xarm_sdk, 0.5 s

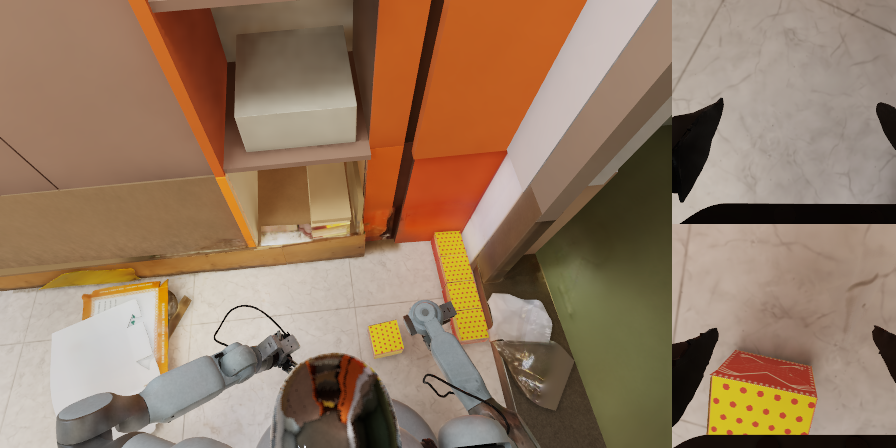R 359 -309 137, 10 -16 -98, -96 -28 -5, 92. L 327 110 184, 22 -48 -85, -91 -42 0, 92. Camera 43 -9 1541, 48 -3 -88, -10 -99 -2
right.set_servo_cartesian([358.7, -309.5, 137.2, -176.9, -10.8, -74.3])
right.set_gripper_position(850)
left.set_servo_cartesian([327.4, 110.1, 183.7, 179.9, -32.0, -65.0])
left.set_gripper_position(850)

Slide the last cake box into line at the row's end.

right.set_servo_cartesian([378.1, -178.7, 127.5, -174.9, -2.8, -98.5])
left.set_servo_cartesian([327.3, 109.2, 184.0, 179.8, -32.1, -65.0])
